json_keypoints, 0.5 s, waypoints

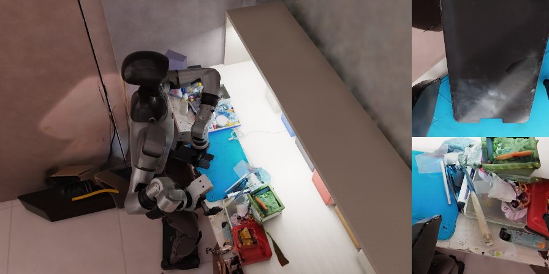R 172 -273 153, 74 32 -59, 39 -92 0, 81. L 146 -18 14, 0 3 -100, 45 89 2, 81. Camera 101 -850 1196, 5 62 -78, 100 -8 0
{"right": {"points": [83.1, -311.0, 223.3, 152.6, -226.3, 152.9, 192.1, -319.7, 152.5]}, "left": {"points": [146.4, -21.8, 134.4, 169.1, 26.4, 15.7, 123.8, -63.4, 13.2]}}

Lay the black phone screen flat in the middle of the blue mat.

{"left": {"points": [145.5, -21.5, 131.5, 163.4, 17.6, 12.9, 128.4, -51.8, 10.2]}}
